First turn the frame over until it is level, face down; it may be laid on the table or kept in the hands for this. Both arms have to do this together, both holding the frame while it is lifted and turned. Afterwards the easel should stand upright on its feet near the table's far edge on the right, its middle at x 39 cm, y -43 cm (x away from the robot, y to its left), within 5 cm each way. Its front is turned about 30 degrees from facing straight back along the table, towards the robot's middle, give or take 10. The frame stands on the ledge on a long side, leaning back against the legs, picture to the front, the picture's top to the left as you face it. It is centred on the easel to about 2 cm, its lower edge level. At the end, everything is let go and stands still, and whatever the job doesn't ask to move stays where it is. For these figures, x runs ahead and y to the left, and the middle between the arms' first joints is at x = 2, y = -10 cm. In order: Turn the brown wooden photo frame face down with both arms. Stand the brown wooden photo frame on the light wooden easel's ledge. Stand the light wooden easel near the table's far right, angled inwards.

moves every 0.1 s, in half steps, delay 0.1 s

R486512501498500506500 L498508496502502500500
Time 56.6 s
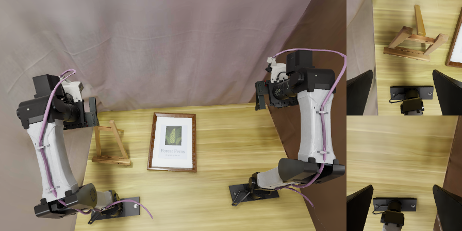C560 R587657351493590543599502514087 L410655332497588548600498509087

R474522501499500512500 L496516494504504502500
R436548505497502526500 L491536482512512503500
R404562508498502540500 L487548471520516503500
R376578500495504554489 L486566459526522507486
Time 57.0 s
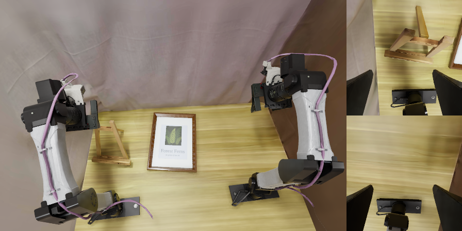C560 R582665352487591540599508513087 L409660332497586551600499507087

R364584496493506562489 L492578458530528509486
R355586489489506567481 L496594458533534513479
R353586485485506569487 L498602464535536512486
R355584483483506571480 L501596476535536512487
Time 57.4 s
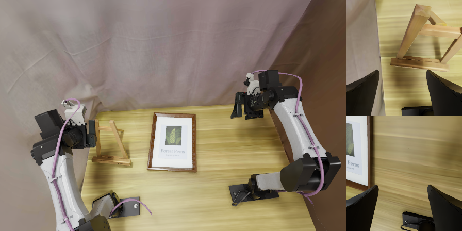C560 R563683354464585537593535511068 L405675325497576565600506498065

R357582481479506573487 L504588490533536511494
R367574474475504573483 L508560506524530507500
R378570470471502569490 L513540513516524503500
R400570467469500558494 L513514513512516501500
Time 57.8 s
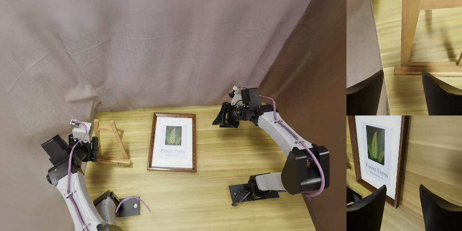C560 R542701354438569536576564507045 L403690324502565576598513486056

R418566464468500548500 L508504506508508500500
R443548473475500531500 L506496502506504500500
R461534478481498521500 L504496502
R477512487489498513500 L502496502
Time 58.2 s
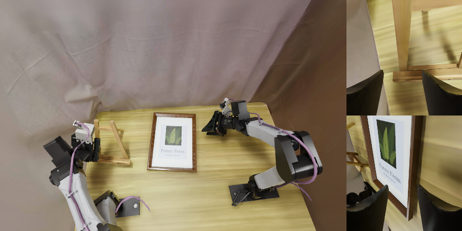C560 R530714351424558529560580497042 L404691325505563577597515482056

R486500491494498508500
R488494495498498506500
R490494496500496504500
R490492496502496504500
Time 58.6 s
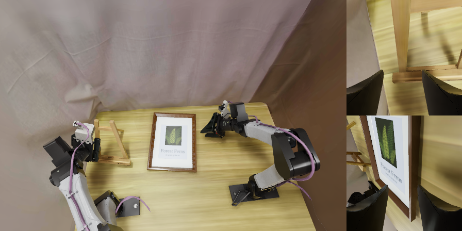C560 R530714350423558528559581494042 L404691325505562578597514482056

R490492496502496504500
R492494498
R496496498
hold
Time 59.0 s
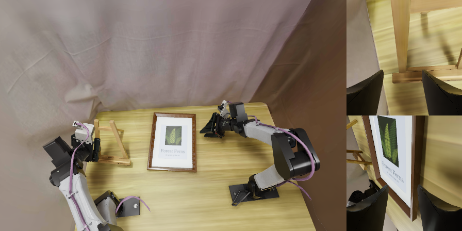C560 R529714350422557527558582495042 L405691325506562578597514482056

hold
hold
hold
L500506508
L499512516
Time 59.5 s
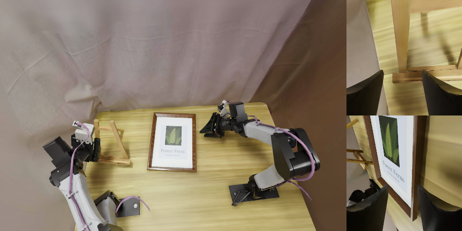C560 R528714350422556527557582496042 L404691325505561579597515482056

L501524530
L506534542496498496500
L508546544492496494500
L508550538490492492500
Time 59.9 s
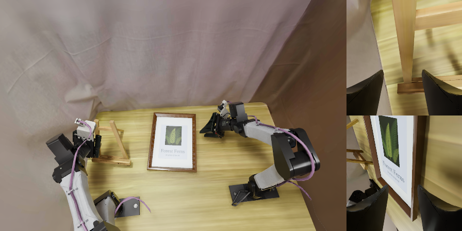C560 R528714350422556527557582496042 L404692332505558581596518480056

L505540526492492494500
L503532516492492494500
L502516508494492496474
L502512504494494496474
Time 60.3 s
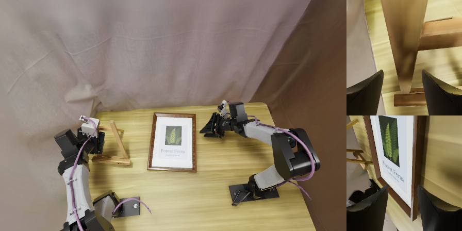C560 R528714349422556527557582496042 L404698336506561579597516481045

L504508502496496498485
L504508502
L504508502
L504506502
